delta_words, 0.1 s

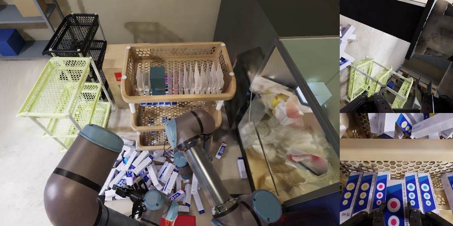R 53 1188 636, -1 53 85, -100 2 -2, 41. L -262 991 230, -87 27 41, -41 -87 -29, 60. Camera 1028, 0 83 56, 100 1 0

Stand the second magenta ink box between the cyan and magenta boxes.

R left 1 down 18 away 11 tipnear 3 close 40 L close 1
